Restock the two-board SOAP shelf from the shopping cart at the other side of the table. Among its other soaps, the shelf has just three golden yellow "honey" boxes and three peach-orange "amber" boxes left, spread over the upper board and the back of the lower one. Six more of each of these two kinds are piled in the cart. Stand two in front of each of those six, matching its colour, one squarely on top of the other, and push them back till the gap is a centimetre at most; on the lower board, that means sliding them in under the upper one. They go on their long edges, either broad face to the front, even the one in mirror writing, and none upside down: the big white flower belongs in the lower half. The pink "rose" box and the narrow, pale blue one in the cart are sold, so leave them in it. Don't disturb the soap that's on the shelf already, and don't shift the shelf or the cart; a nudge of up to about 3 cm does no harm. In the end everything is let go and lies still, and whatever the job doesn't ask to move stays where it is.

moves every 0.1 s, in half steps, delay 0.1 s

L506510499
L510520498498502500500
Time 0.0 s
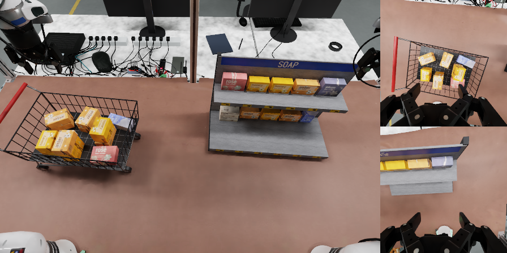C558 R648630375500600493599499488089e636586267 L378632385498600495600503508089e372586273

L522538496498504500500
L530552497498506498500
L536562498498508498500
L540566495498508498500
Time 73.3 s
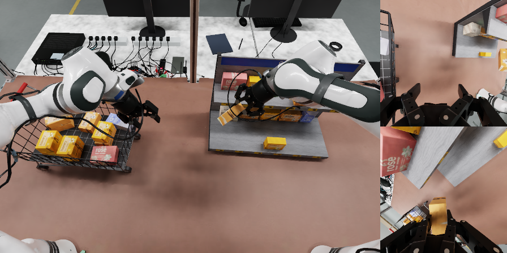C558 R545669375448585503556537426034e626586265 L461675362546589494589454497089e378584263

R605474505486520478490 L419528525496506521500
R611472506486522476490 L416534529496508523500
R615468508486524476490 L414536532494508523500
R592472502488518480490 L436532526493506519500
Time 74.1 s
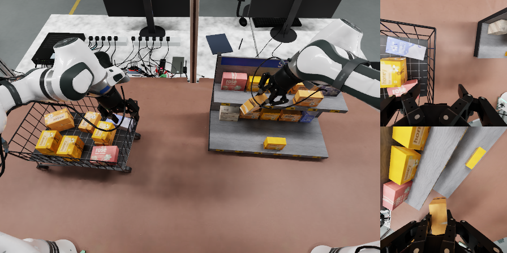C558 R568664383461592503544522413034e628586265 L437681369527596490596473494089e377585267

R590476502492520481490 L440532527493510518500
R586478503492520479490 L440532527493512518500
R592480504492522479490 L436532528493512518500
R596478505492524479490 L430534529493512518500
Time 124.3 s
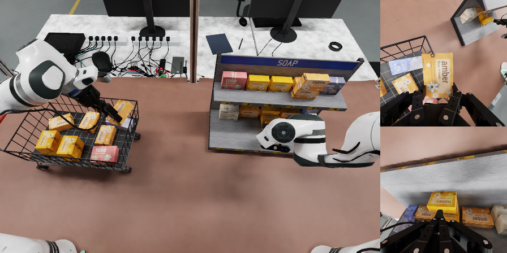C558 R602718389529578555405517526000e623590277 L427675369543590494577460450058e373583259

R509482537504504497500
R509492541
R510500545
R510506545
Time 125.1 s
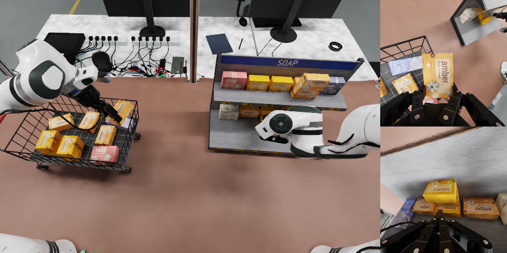C558 R604716399531576557406516529000e622592282 L427675369543590494576460449058e373583259

R509524525
R511524525
R511524525
R511524525
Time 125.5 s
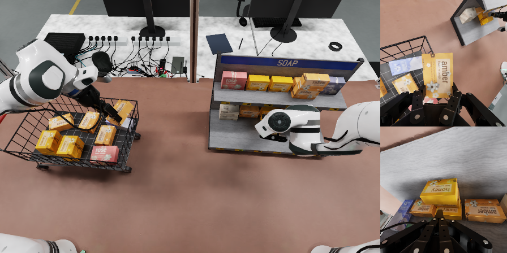C558 R605720402531577556406517529000e621594286 L427675369543590494576460449058e373583259

R510522523
R506516519
R505514517
R505512517
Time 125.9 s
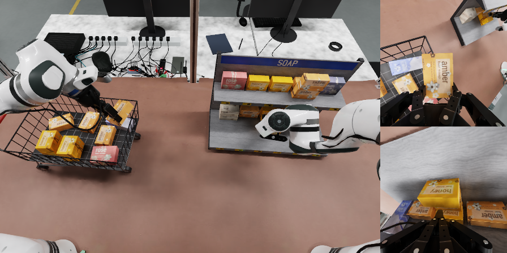C558 R606723404531577556406518528000e620596289 L427675369543590494576460449058e373583259

R505512517
R507512517
R505514517
R504510513
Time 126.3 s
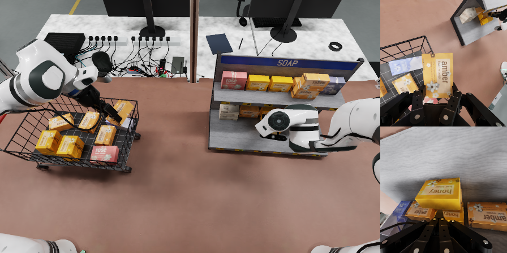C558 R607725406531577556406518528000e620598291 L427676369543590494576460449058e373583259

R502506510
R501502508
R501498506
R501498506
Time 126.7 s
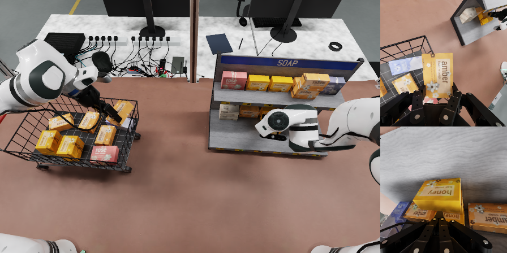C558 R608726406531577556406518528000e620598292 L427676369543590494576460449058e373583259

R501498504
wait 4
R499502508
R501506514
R499510518
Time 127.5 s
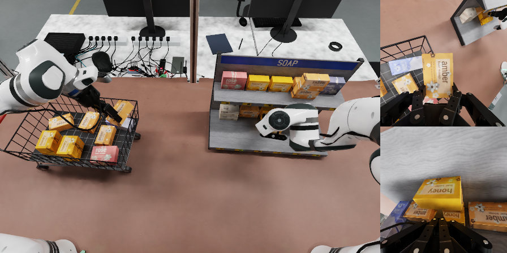C558 R608726407531577556406517529000e620599292 L427676369543590494576460449058e373583259

R498514521500500502500
R499516518
R499516516
R500514512
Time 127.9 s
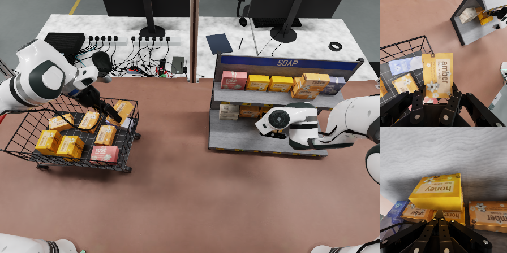C558 R608727410531577556406517529000e620600294 L427676369543590494576460449058e373583259

R500514510
R499512506
R499512504
R498508502
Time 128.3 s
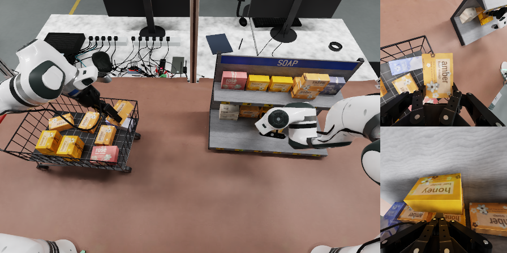C558 R608729411530577556406516529000e619601296 L427676369543590494576460449058e373583259

R498504502
R497502496
R498502490
R497502484
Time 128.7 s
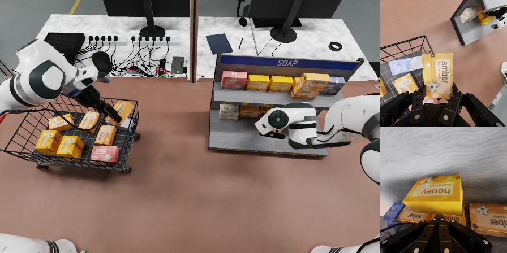C558 R608730411530577556406516529000e619602297 L427676369543590494576460449058e373583259

R496502478
R498502478
R497502474
R497502470
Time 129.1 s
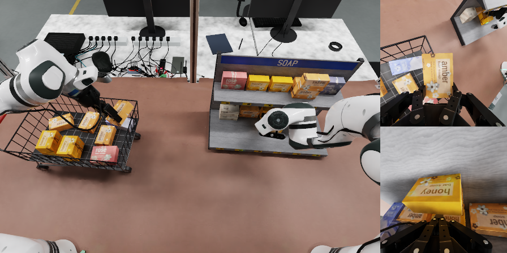C558 R608730411530576557406516529000e619602297 L427676369543590494576460449058e373583259

R497502470
R497502470
R497502470
R497502470
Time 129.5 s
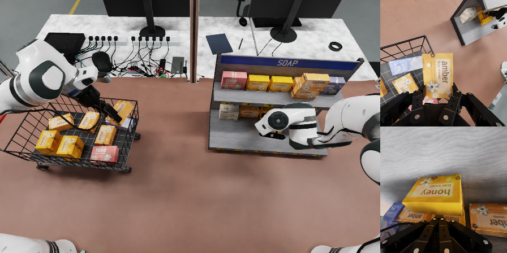C558 R608730411530576557406516529000e619602296 L427676369543590494576460449058e373583259

R497502470
R499502474
R500502478
R501502484
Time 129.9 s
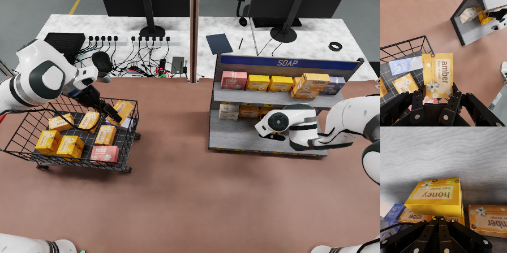C558 R608730409530577557405516528000e619601296 L427676369543590494576460449058e373583259

R502502489
R504502491
R504500491
R505500493
R503500493
R503500493
R503500493
R503500493
R503500493
R503500493
R503500493
R503500495
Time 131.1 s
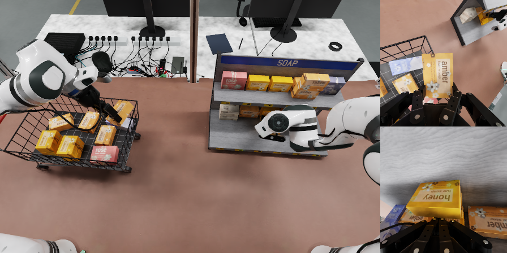C558 R608730408530577557405516528000e619601295 L427676369543590494576460449058e373583259

R504500497
R504500499
hold
hold
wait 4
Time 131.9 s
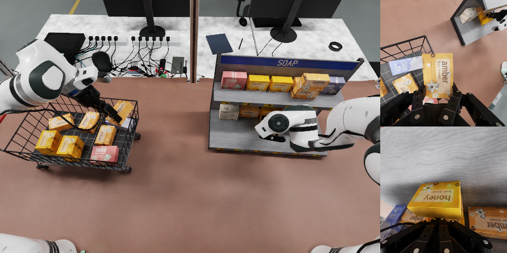C558 R608730407530577556405516528000e619600295 L427676369543590494576460449058e373583259

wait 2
R503500508
R505500515
R504500524
R505500530
R504504532
R504506532
R502510532
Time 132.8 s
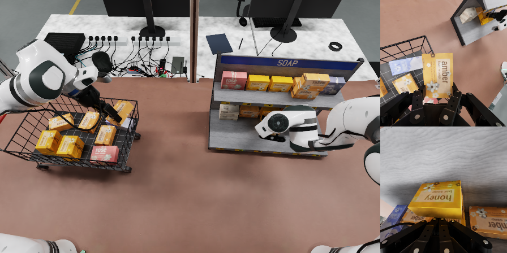C558 R608730407531577556406516529000e619600295 L427676369543590494576460449058e373583259

R500512533
R500512533
R500512533
R498512525
R497512519
R497512519
R498510513
R497510507
R497510505
R496510499
R497510494
R497510494
R497510494
R497510494
R497510494
R497510494
R497510494
R497510494
R497510494
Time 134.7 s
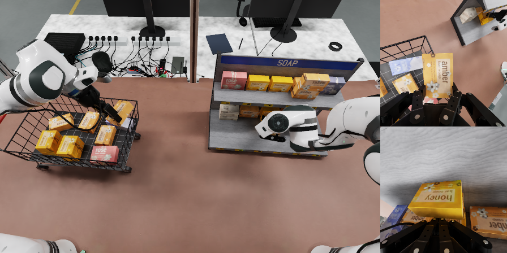C558 R608730407531577556406516529000e619600295 L427676369543590494576460449058e373583259

R497510494
R497510494
R497510494
R497510494
R497510494
R496504503
R498496513
R497490515
R495482519
R489466508
R483450497
R474428482
R468410469
R472406456503502504500
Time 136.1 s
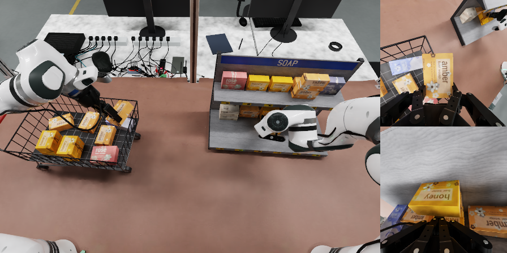C558 R607728406531577555406516529000e620599293 L427676369543590494576460449058e373583259

R481410449505508507500
R489424437504520513500
R493436428506530521500
R490450435509538527540
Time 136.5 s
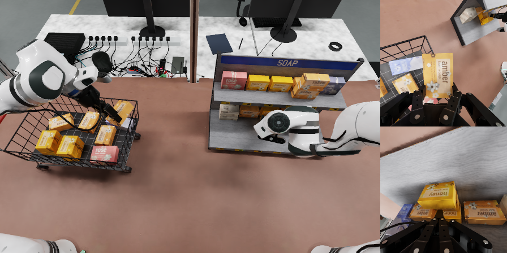C558 R604721399531578554407512535000e621594285 L427676369543590494576460449058e373583259

R490460443510542531540
R488470457510544533540
R488476470510544533540
R488478478510544533540
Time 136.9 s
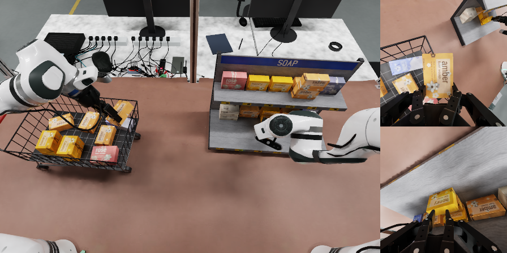C558 R603720390530581550416498554034e623591280 L427676369543590494576460449058e373583259

R486480480510544535537
R482480481510544535524
R480480481511544537511
R478480482511542537500
